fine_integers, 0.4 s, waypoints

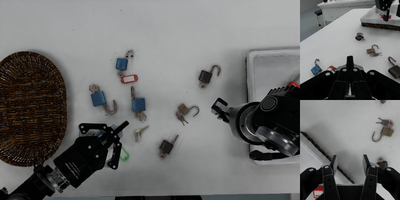R 331 -173 101, 5 -1 -100, 59 81 2, 51. L 320 79 125, 64 -71 -31, -77 -60 -21, 0. Camera 311 5 703, 12 2 -99, 1 -100 -2
33061,-17306,10147,9585,29402,137,5061,32026,7904,12464,19749,-11637,15839,0

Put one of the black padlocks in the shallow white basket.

26449,-2944,7192,8472,30153,511,5154,32033,7894,12467,19744,-11632,15830,0
